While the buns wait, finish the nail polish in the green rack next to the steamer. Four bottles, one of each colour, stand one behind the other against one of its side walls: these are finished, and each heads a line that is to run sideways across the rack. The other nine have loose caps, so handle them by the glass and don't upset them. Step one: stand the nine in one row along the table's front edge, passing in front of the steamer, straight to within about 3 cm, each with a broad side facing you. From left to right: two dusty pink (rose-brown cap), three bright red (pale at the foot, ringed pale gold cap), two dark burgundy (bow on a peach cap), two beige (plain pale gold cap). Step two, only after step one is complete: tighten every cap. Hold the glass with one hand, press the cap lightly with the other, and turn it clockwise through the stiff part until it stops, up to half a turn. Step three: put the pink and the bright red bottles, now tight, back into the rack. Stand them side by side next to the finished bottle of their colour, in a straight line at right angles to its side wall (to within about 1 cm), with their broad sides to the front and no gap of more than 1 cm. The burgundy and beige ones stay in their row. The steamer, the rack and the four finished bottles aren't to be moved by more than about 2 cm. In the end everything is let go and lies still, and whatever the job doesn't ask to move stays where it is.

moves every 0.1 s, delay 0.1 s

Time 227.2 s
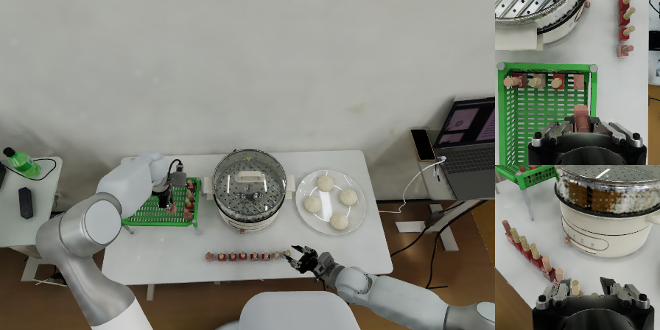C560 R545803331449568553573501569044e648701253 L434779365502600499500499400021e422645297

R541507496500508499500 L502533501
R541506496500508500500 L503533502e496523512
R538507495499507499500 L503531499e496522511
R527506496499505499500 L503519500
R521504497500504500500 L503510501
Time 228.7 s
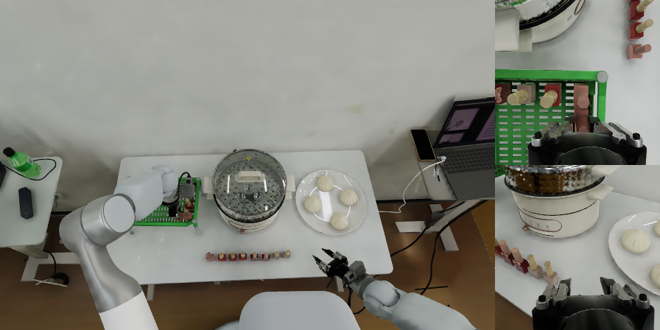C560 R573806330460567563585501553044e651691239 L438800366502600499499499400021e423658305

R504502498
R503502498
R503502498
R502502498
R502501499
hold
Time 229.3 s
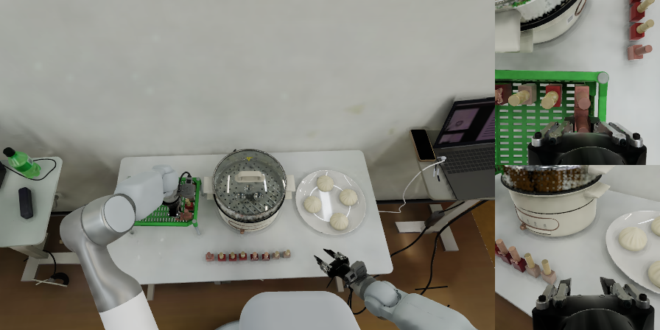C560 R573806329461567563585501552044e651691238 L438800366502600499500499400021e423658306

hold
hold
L501501500500500500514
L501501500500500500507
hold
hold
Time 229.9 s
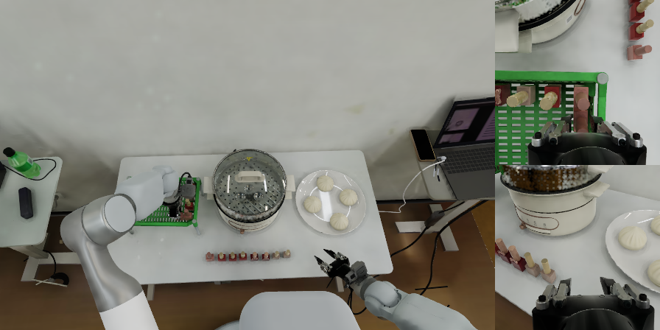C560 R574807329461567563585501552044e651691238 L438800365502600499499499400029e423658306

hold
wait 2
L500484500
L500468500
L499454502
L498450500
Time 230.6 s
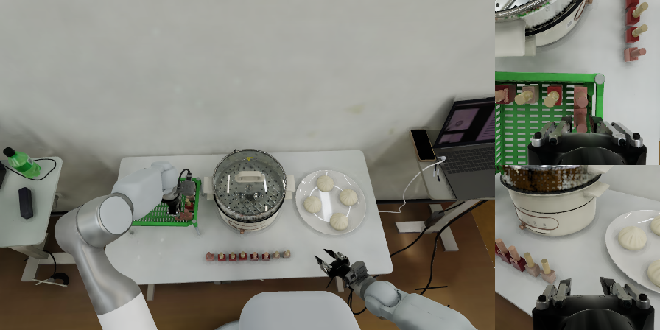C560 R574806329461567563585501552044e651691238 L439792365502600499499499400028e423653303

L507461491
L516475480500498500500
L518486477
L520494477500499500500e495490490
L522502474e494494492
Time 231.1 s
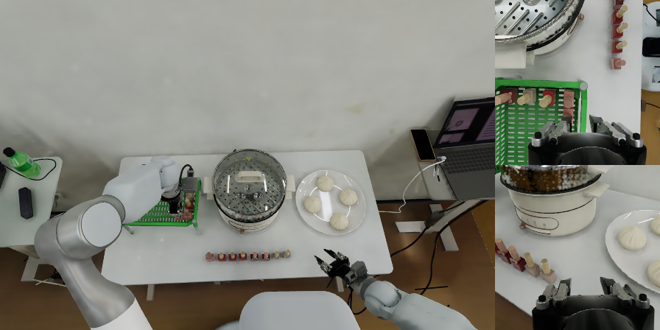C560 R574806329461567563585501552044e651691238 L444778359502600499502499400028e423642296

L524505471499499499500
L521511473499498500500
L520517475500498500500
L519519475
L517524477499499500500
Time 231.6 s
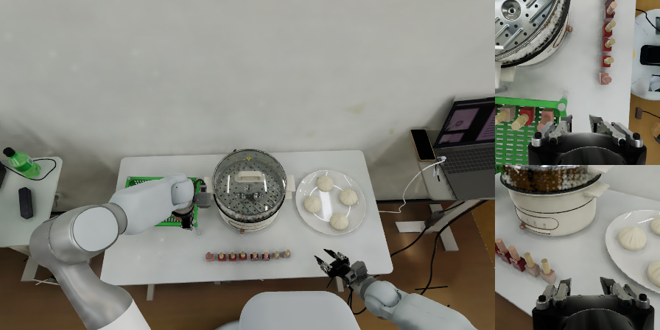C560 R574806329461567563585501552044e651691238 L455783347502600500506500400028e423642295

L515528480499498500500
L514528480e513509514
L513529481499498500500e516510514
L511530482
L509529481498498500500
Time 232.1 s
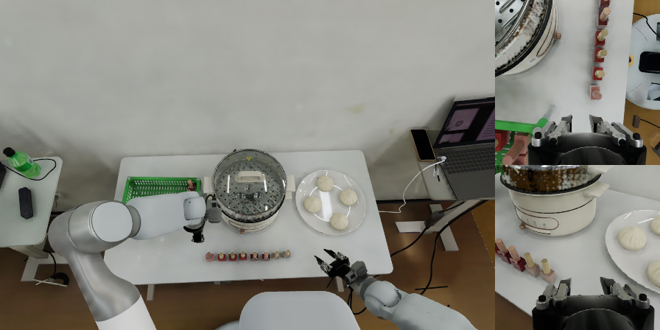C560 R574806329461567563585501552044e651691238 L462795341502600501509501400028e426646300

L507517487
L506514490e509506507
L506514492e511505507
L505515490
L503512492
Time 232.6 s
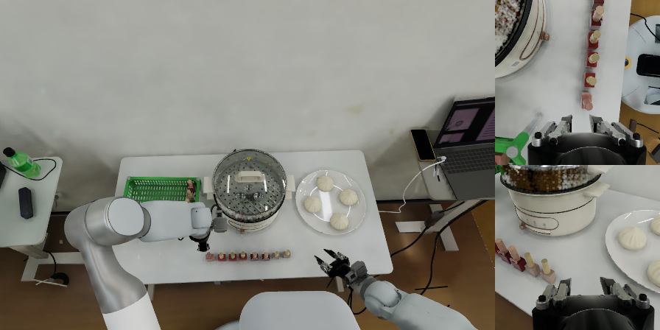C560 R574806329461567563585501552044e651691238 L465804336502600500511500401028e429651305

L504509493499499500500
L504508494
L503507495
L502507495
L503507495
